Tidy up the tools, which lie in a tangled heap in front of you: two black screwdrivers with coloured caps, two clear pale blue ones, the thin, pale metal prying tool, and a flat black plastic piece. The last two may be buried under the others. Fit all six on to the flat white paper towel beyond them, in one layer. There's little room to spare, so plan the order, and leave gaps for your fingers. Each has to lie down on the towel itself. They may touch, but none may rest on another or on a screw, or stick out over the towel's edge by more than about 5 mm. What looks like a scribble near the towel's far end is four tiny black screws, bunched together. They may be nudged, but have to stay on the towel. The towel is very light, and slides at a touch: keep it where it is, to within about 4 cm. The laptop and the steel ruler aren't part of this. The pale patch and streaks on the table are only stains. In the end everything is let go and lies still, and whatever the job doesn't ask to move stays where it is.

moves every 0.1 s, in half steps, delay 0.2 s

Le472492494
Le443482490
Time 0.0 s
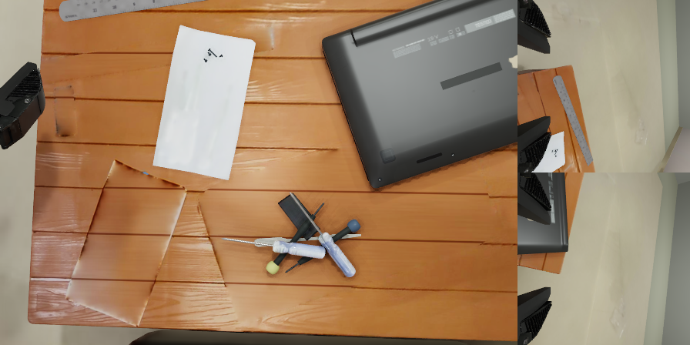C583 R587669301483556581597497523083e576632170 L421675302525559577596498471082e422632172

L500502496e431474491
L502504496e431472493
L502504496e432468497
L502504496e434464499
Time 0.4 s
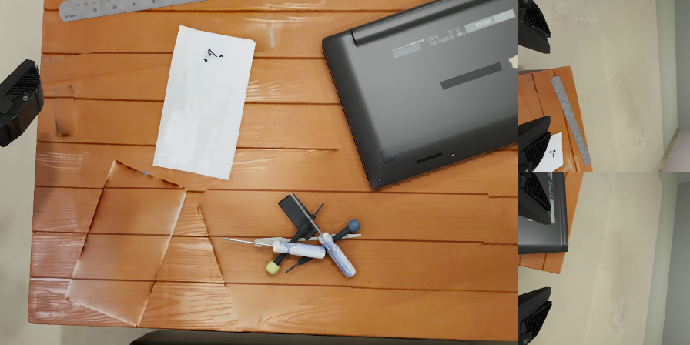C583 R587669301483556581597497523083e576632170 L421674302524558578596498472082e413629170

L496506496e426458501
L492506497e420450506
L494506496e418444510
L496504494e421440514
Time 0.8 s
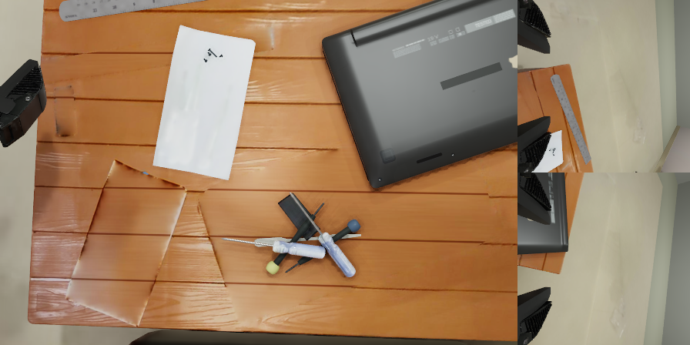C583 R587669301483556581597497523083e576632170 L422674303525558578596497471082e403623170

L494506494e423436517
L494506496e425432523
L492506497e430430529
L490504497e434428533
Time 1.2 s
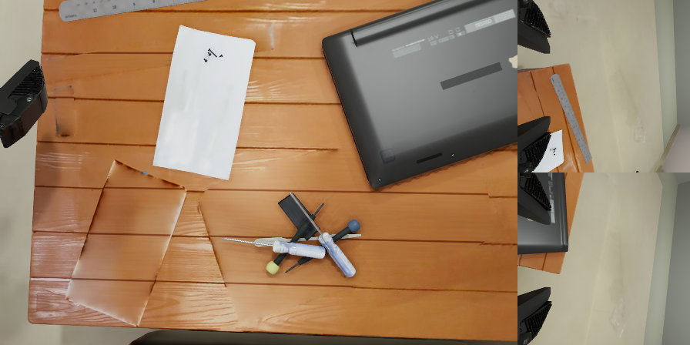C583 R587669301483556581597497523083e576632170 L422674302526558578595498470082e391615173

L488502497e438424536
L486504495e443422542
L486504495e449422546
L482506495e459432541
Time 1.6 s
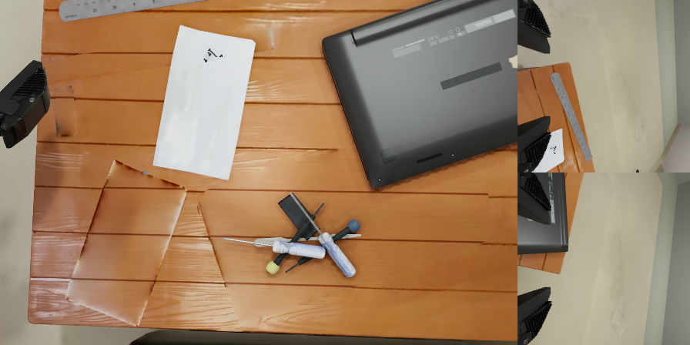C583 R587669301483556581597497523083e576632170 L423674302526558577595498469082e382605178

L480506497
L480504497
L484500497
L488500499
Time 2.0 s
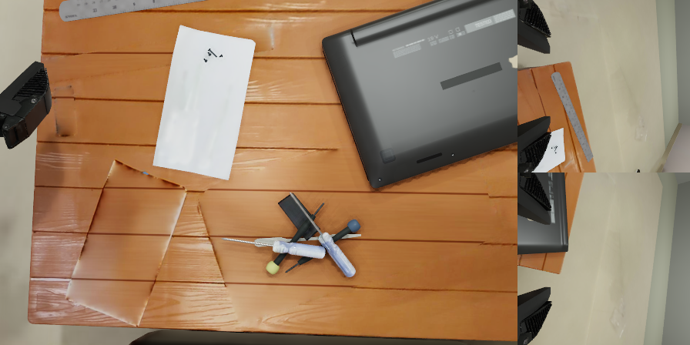C583 R587669301483556581597497523083e576632170 L423675302526558577595498470082e377598182

L492500501
L494500500
hold
hold
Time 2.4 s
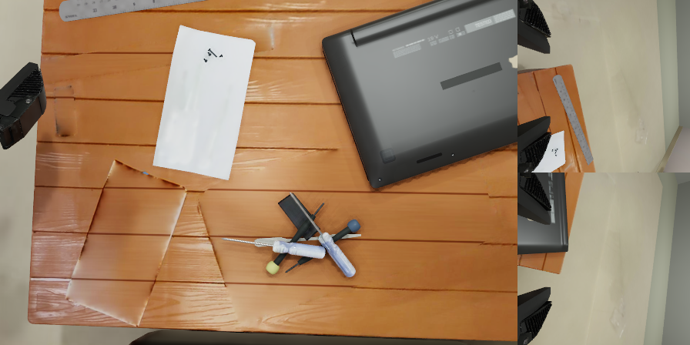C583 R587669301483556581597497523083e576632170 L422675302525559577596498471082e376596183

hold
hold
L523502486484498507460
L548504475471496514460
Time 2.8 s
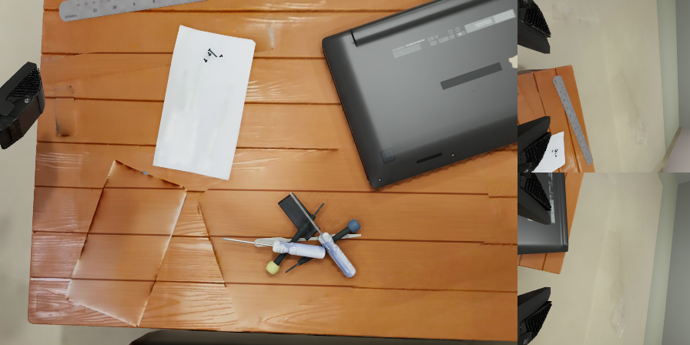C583 R587669301483556581597497523083e576632170 L421675302525559577596498471082e376596185

L584494468469496510460
L596494463468492506460
L613500450466488504475
L623500445468482504485
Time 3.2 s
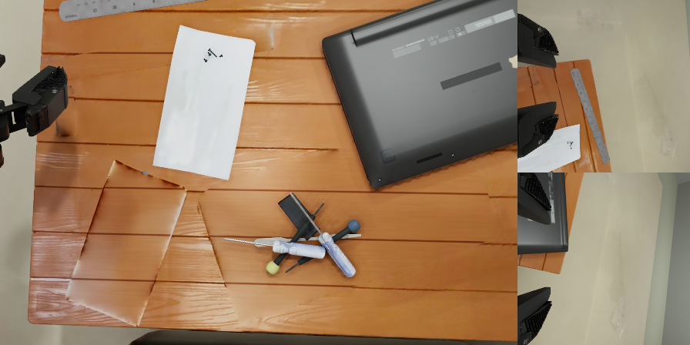C583 R587669301483556581597497523083e576632170 L430677296515575565597501477044e379599189

L636506434468478500493
L641510428466474498500
L643518422466470498500
L647520418468466496500
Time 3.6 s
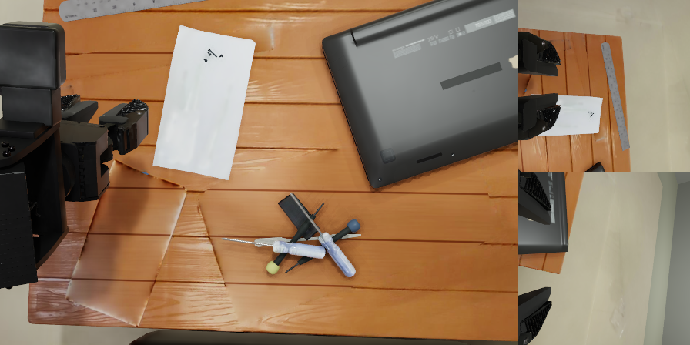C583 R587669301483556581597497523083e576632170 L452679283502589546600501493024e393614198

L644524410469464492500
L638524408471462492500
L620530405472458498500e529422656
L623536393470454498500e573446631
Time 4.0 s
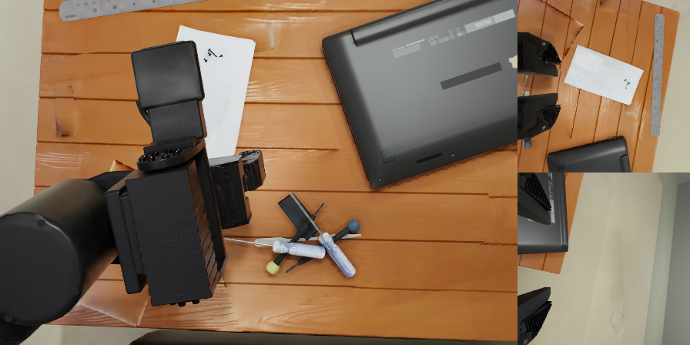C583 R587669301483556581597497523083e576632170 L480682268498597525598497517024e410622208

L615540396474454498500e596476590
L608536404478458496500e603504545
L587528424484470495500
L568520443487476493500
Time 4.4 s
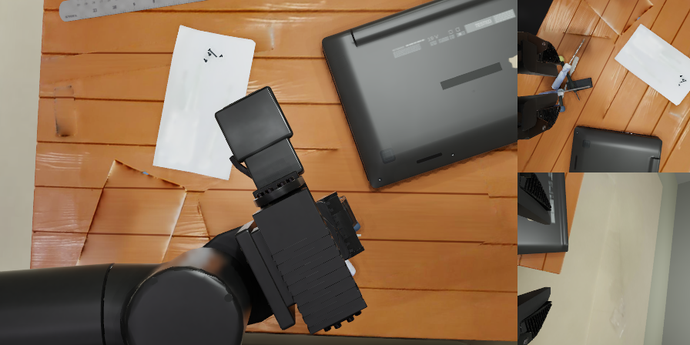C583 R587669301483556581597497523083e576632170 L502688251497600507589499546024e420615226

L538512465494486496500
L515504485e512498505
Le503490512
L502498502
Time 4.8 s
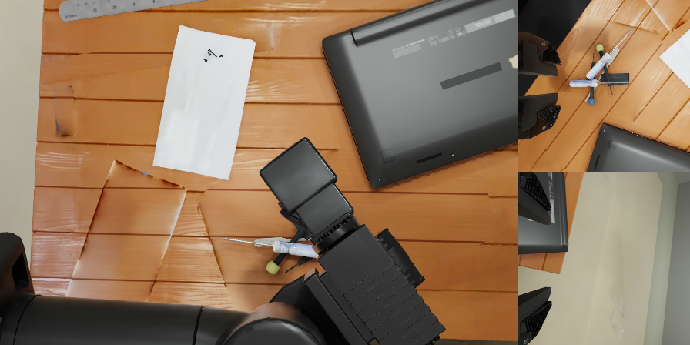C583 R587669301483556581597497523083e576632170 L513691241500600500581500558024e431619226

L504498500
L504498500
L504498500
hold
hold
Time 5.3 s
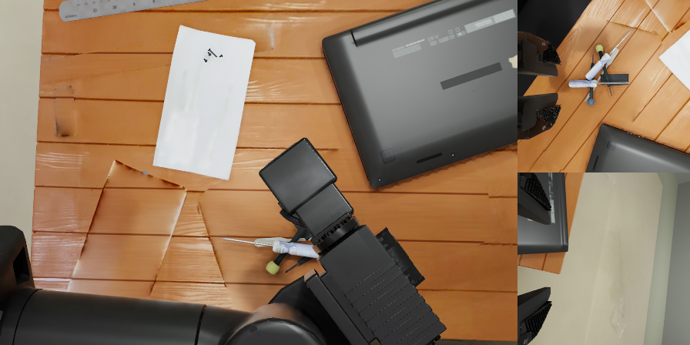C583 R587669301483556581597497523083e576632170 L513691241500600500581500558024e432618227

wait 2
L496516504504500502500
L493532509508500505500
L483560511517498515500
L479580513525496520500e546504501
